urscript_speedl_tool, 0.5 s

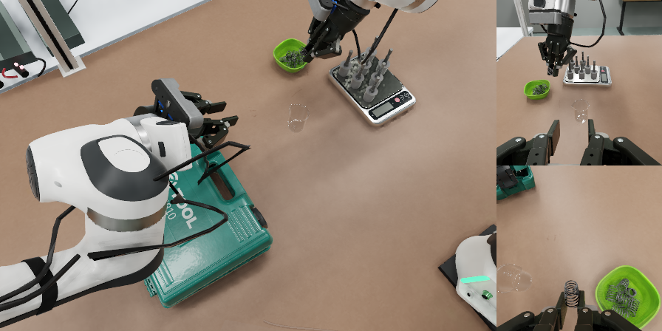R 151 687 625, -46 88 -8, -16 0 99, 18. L -34 584 386, 73 47 50, 57 0 -82, 36. Camera 810, 1 90 43, 100 -1 0

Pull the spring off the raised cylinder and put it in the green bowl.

speedl(in_tool([-0.034, 0.131, 0.029, -0.11, -0.46, 0.30]), a=5) # right
rq_move(255) # right
speedl(in_tool([-0.057, -0.042, -0.124, 0.02, 0.02, -0.01]), a=5) # left
rq_move(153) # left
